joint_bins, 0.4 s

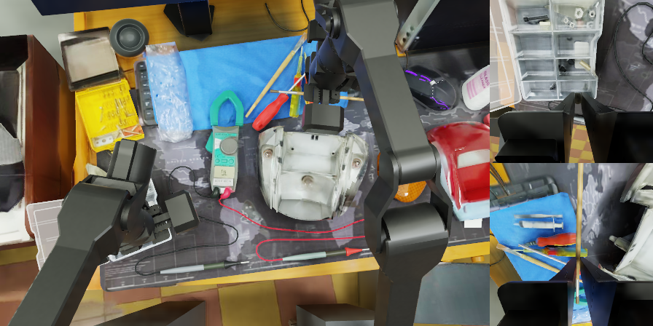R joints 9 132 128 -80 -3 105, 462 -131 100, 8 7 -99, -99 11 -8, 3. L joints -11 84 53 -59 0 -31, 226 163 48, -1 -1 -100, 34 -94 0, 6. Camera 152 1 752, 27 -1 -96, -3 -100 0

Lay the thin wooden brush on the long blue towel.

173 131 125 191 147 108 0 128 128 128 128 128 128 2
